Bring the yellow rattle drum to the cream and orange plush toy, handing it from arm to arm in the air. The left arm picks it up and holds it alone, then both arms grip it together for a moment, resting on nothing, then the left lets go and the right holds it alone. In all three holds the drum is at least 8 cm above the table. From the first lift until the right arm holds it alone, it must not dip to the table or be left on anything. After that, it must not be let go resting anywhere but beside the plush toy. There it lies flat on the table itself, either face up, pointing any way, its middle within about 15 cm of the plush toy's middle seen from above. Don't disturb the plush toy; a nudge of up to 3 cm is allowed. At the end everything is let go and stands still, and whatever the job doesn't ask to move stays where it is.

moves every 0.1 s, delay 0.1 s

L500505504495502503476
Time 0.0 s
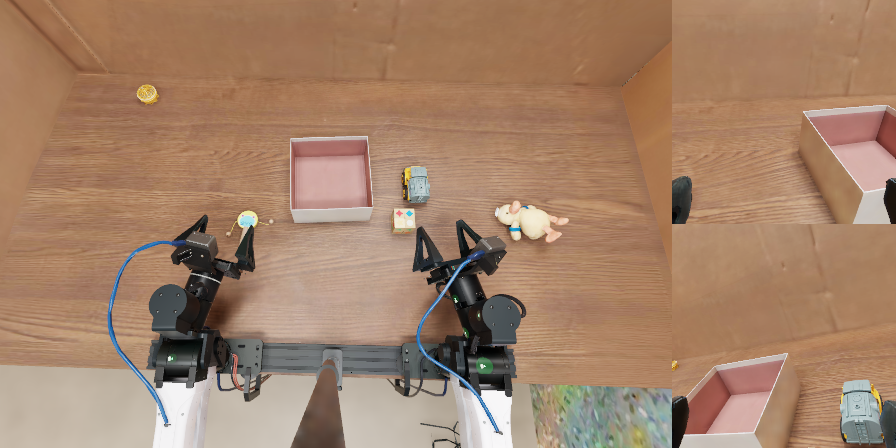C571 R548658304471500596590534527093 L447664308525508597597492475094

L500510508491503506476
L499513512486506509489
L501504513486509512500
L502495514488511513500
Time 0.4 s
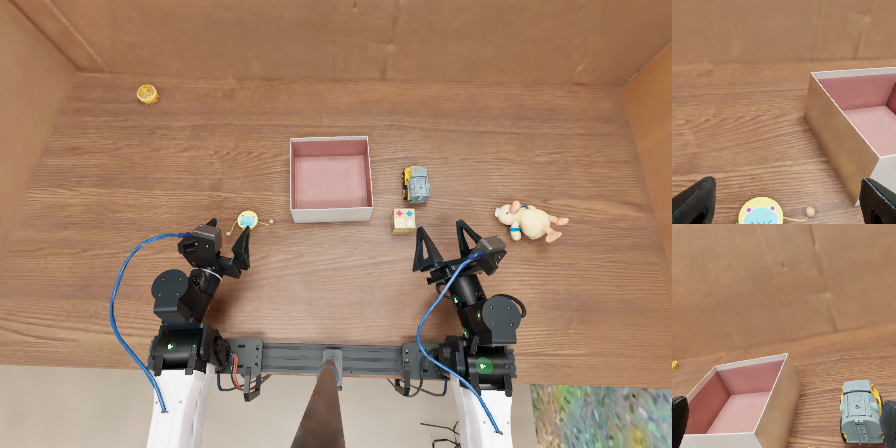C571 R548658304471500596590534527093 L446674310525526593597492476070

L504493514489512514500
L503497514487512514500
L501498515487512515500
L500496516488512515500
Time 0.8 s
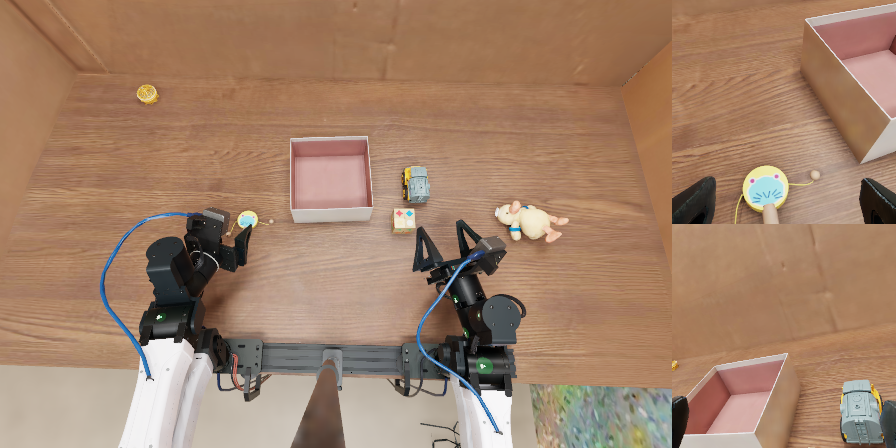C571 R548658304471500596590534527093 L447678313529549582595497468070

L500496517489512514500
L499496518489512514500
L498498518488511515500
L498499519488511515500
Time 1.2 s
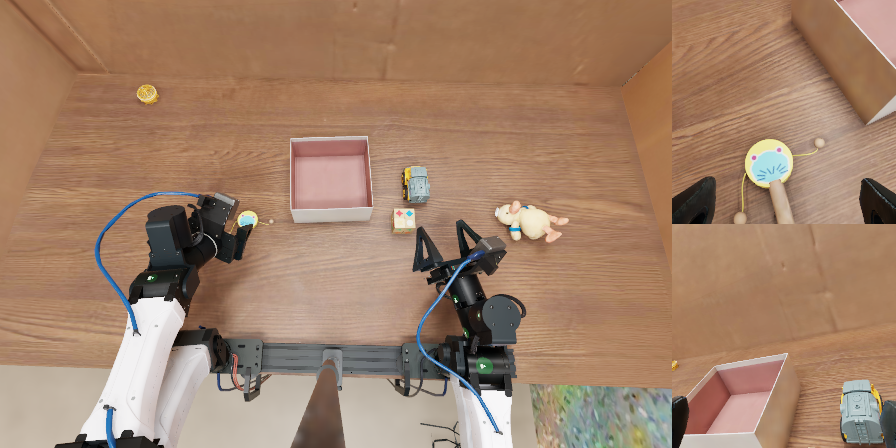C571 R548658304471500596590534527093 L446683315530570565591500458070

L498499519488511515500
L497500520488511515500
L497501521488511515500
L496503520487510515500
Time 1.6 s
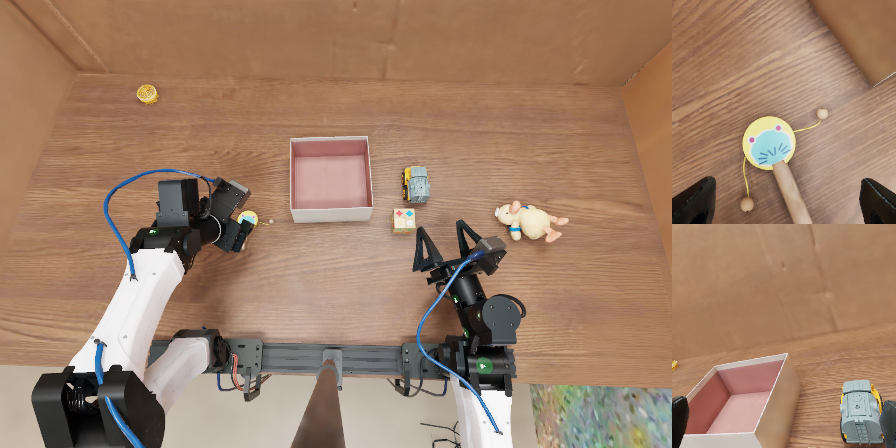C571 R548658304471500596590534527093 L446687317526586544586501448070

L496505520487510515500
L496506520487510515500
L496508520487510515500
L496509519487510514500
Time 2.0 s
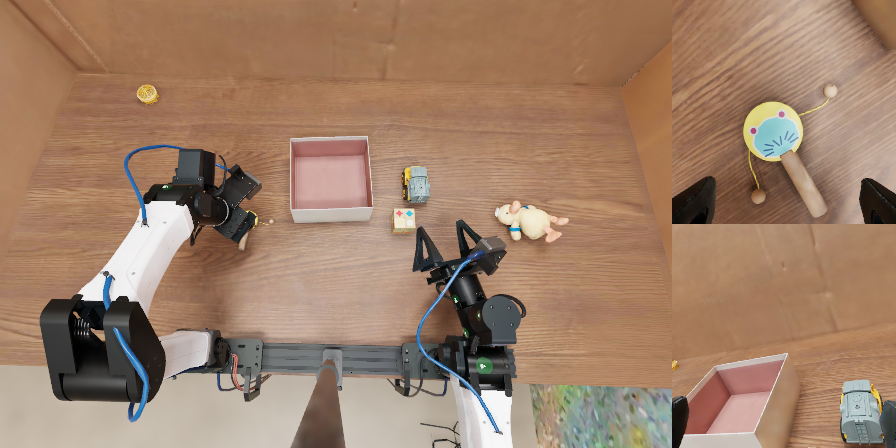C571 R548658304471500596590534527093 L446692320516596522580500440070

L496509518489509512500
L497507517492508510500
L498505514495506508500
L499504512497505506500
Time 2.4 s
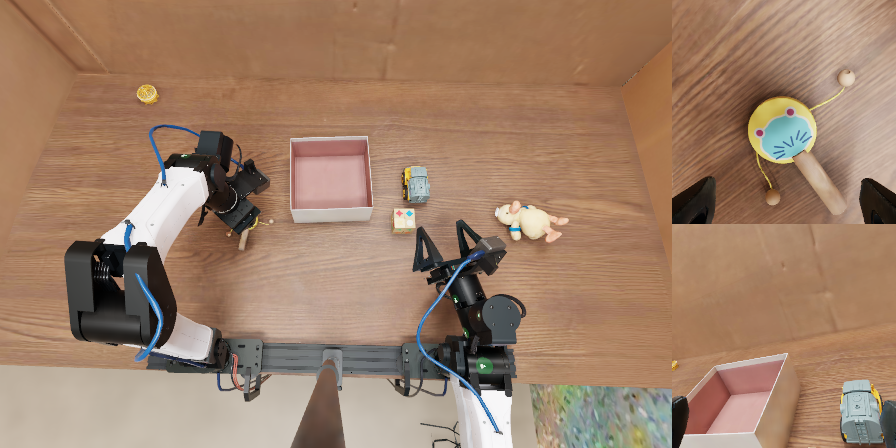C571 R548658304471500596590534527093 L445696322506600506575499434070

L500504511497505505500
L500505510497504504500
L501505510497504504500
L501504509497504503500
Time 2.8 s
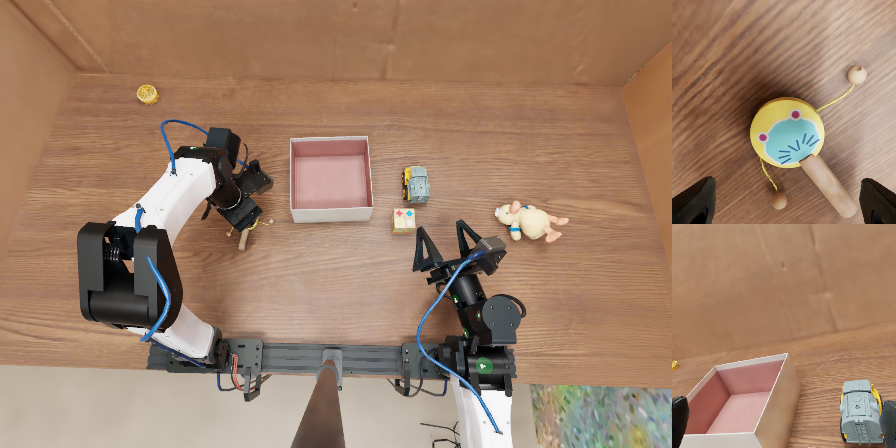C571 R548658304471500596590534527093 L444699323501600500573499431070

L501501510499504502500
L501499510501503502500
L501498509502502501500
L502497509
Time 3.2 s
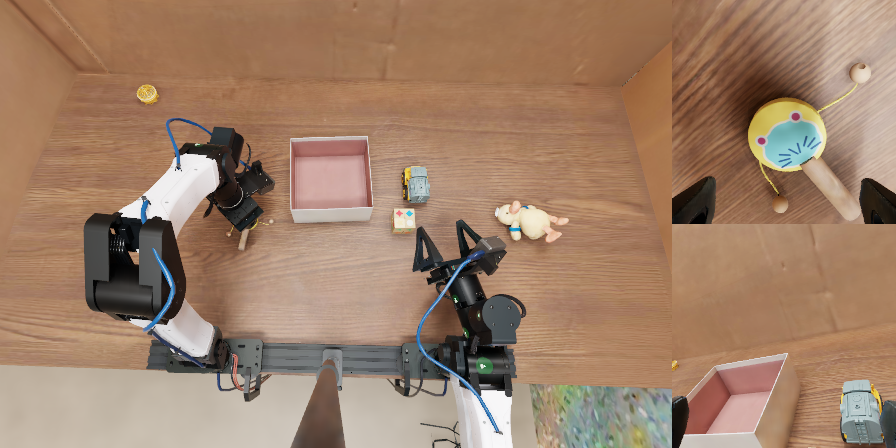C571 R548658304471500596590534527093 L444700323500600497572498430070

L502497509
L502497509
L502498507
L501500504
L501500502
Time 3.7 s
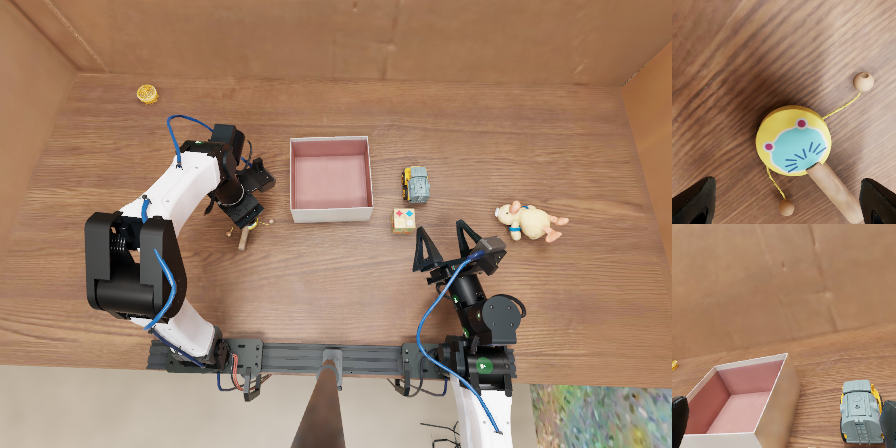C571 R548658304471500596590534527093 L444699325500600499571499430070

hold
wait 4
L501509498
L502516497
L501518495
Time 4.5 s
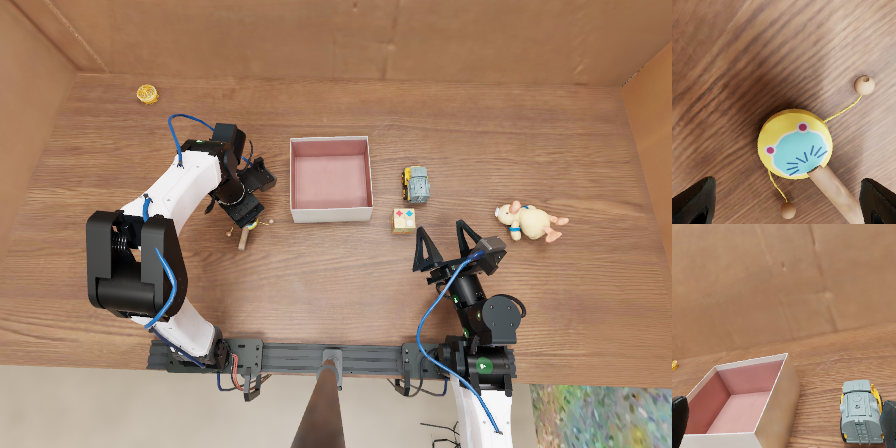C571 R548658304471500596590534527093 L445700326500600500571500429070

L500521489497498500500
L499521489496498500500
L499519489497498500500
L500518490497498501500
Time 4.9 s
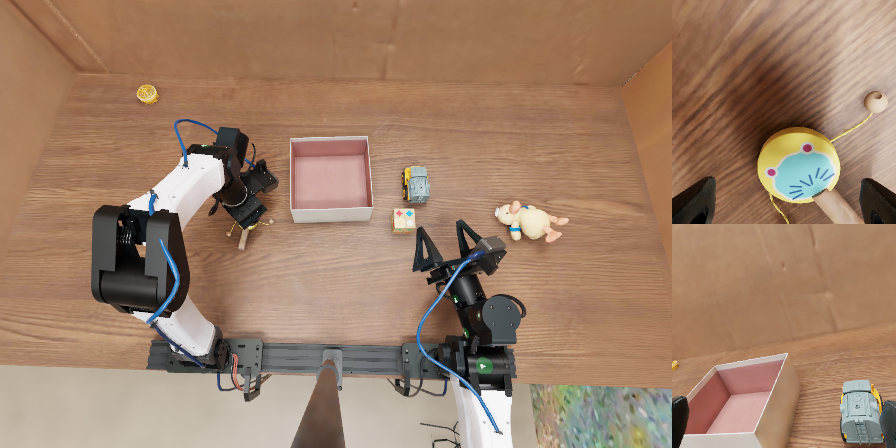C571 R548658304471500596590534527093 L445704326500600500570500429070

L499515489497497501500
L499515490497497500500
L499516490497497500500
L499517490498498500500
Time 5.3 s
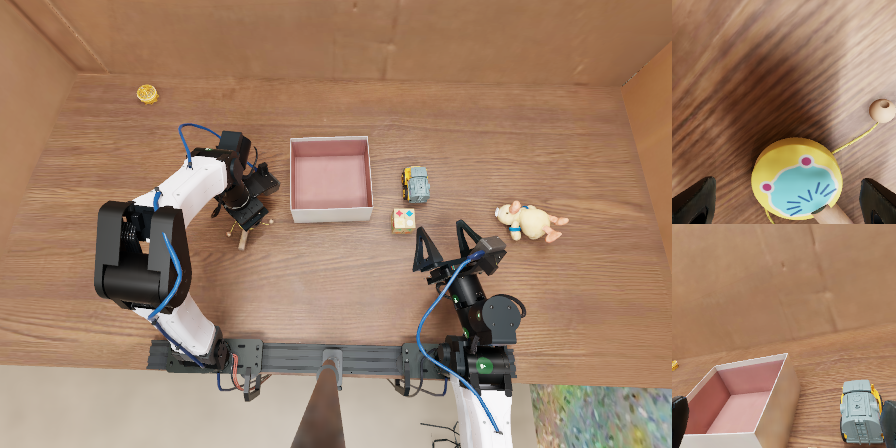C571 R548658304471500596590534527093 L446707326499600500570500429070

L498514490497498500500
L498510489497498500500
L498508490497498500500
L498507491498498500500
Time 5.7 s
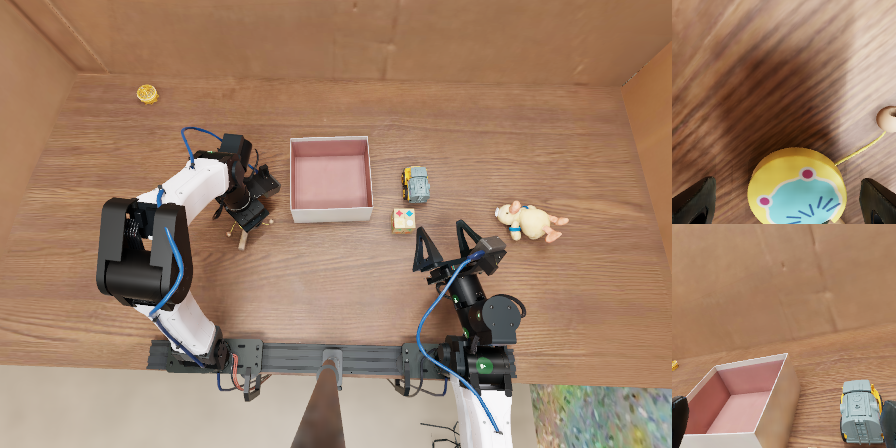C571 R548658304471500596590534527093 L446709326499600500570500429070

L498507491498498500500
L498507490498498501500
L498505493
L499502497
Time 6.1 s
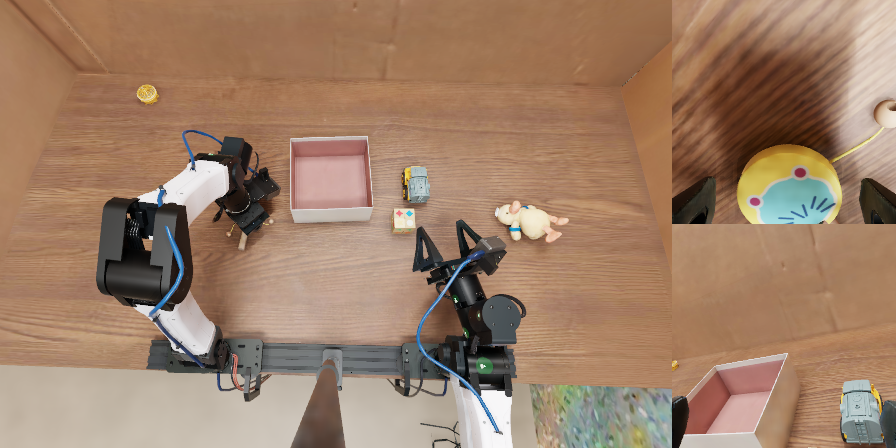C571 R548658304471500596590534527093 L445710324499600498571499429070

hold
hold
L500500499500500500460
L500500500500500500460
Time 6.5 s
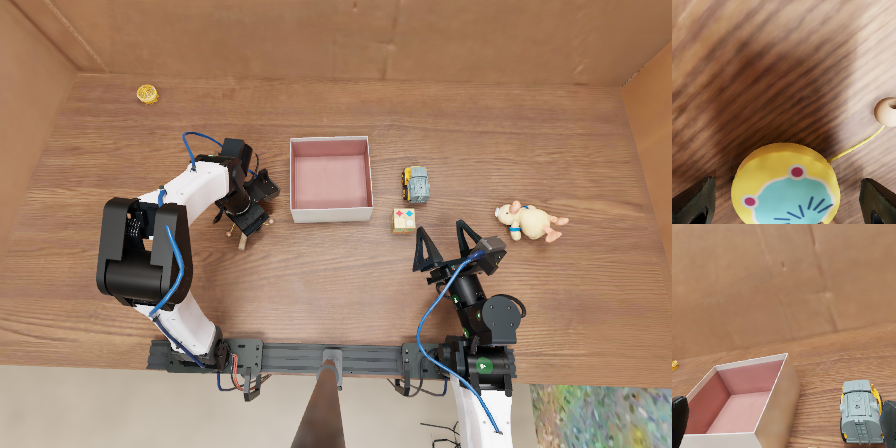C571 R548658304471500596590534527093 L445711324499600498572499430060

L500500500500500500460
L500500500500500500460
L500500500500500500460
L500500500500500500460
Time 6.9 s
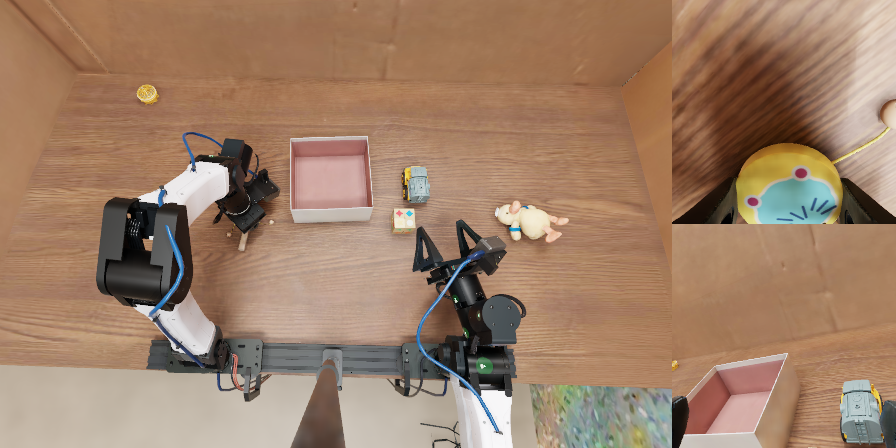C571 R548658304471500596590534527093 L445711323499600497572499430048

R495500499499497501460 L501485500
R489500498498494501460 L501470500
R489500498498493501475 L502467503502500499490
R484499498498489502493 L507457513512500492490
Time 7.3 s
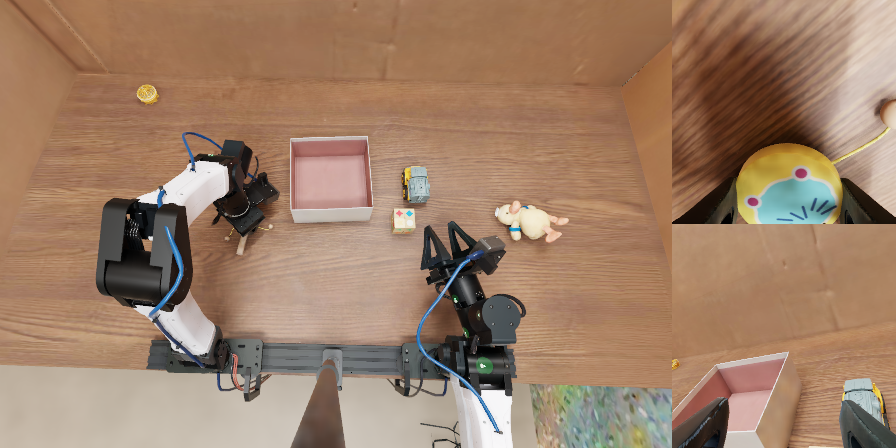C571 R548659304470501595590535528053 L445709320498600492572496431048

R479496497498486503500 L511451512516500485490
R476495496497483504500 L517449506517501479490
R476494495496482504500 L520455499516503476490
R476491494497481504500 L524464492513505475490
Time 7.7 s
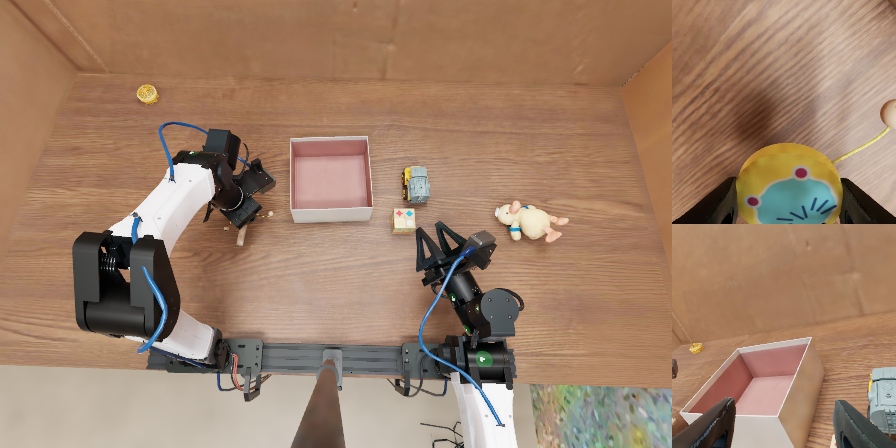C571 R542661304458504591585538537048 L448695323510599508572498431048

R477487494498481505500 L527467493514506474490
R477484493499480505500 L529468493514507473490
R477485493499480505500 L530469492514507473490
R477485493498480505500 L531469492514509473490
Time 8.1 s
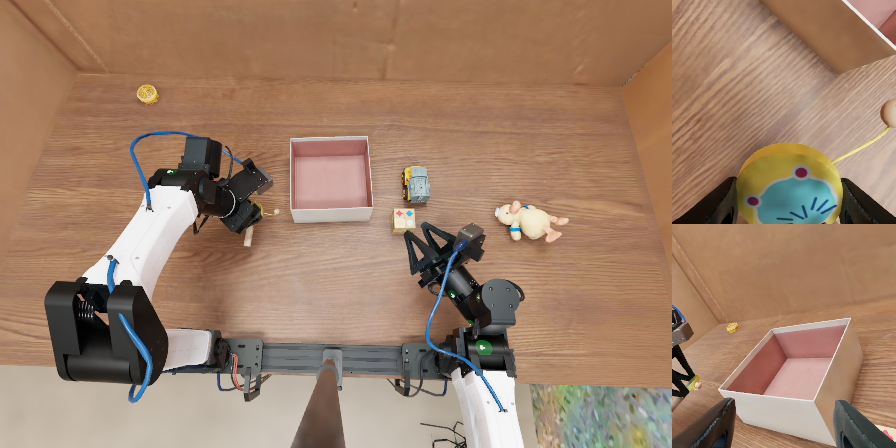C571 R536661303443507582576543549048 L454687321532592520569492428048

R478486493498480504500 L531470491514509473490
R479485494498481504500 L531469491514510473490
R480485494499481504500 L531469489513511473490
R480486495499481505500 L530468489513512473490
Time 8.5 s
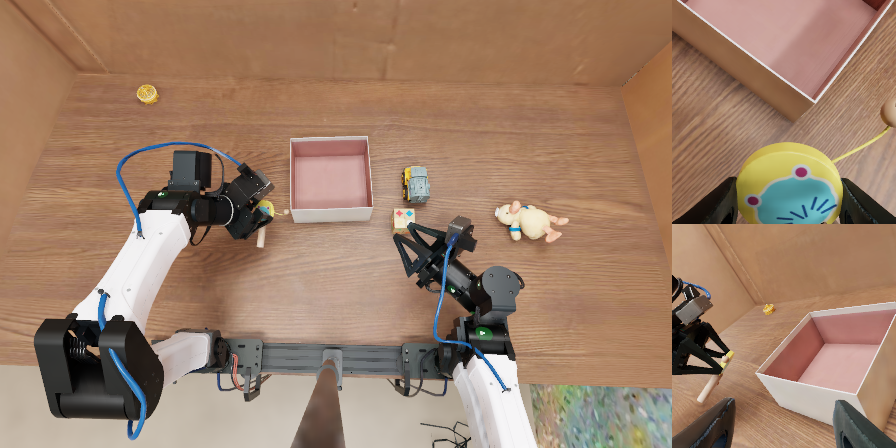C571 R530661302429508570564548560048 L462681319554579529562486423048

R480487494498480505500 L529467488513513473490
R480488494497480504500 L529466487513513473490
R480487494497480504500 L529465486514514474490
R479486493498480504500 L529465485513515474490
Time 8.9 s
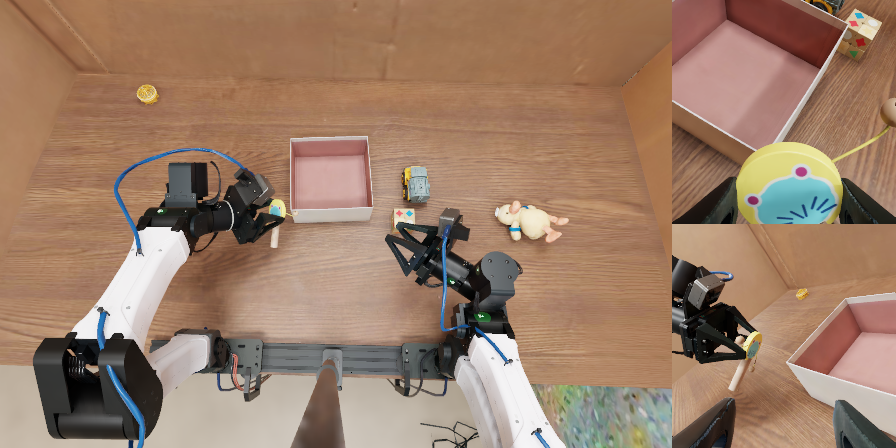C571 R525661302418507556551553568048 L470674317574559532550484415048

R478487493498480504500 L529465483511516474490
R478488493498480504500 L530465481510517475490
R478488493498480504500 L531465479509518475490
R478489493498481504500 L532464476508519477490
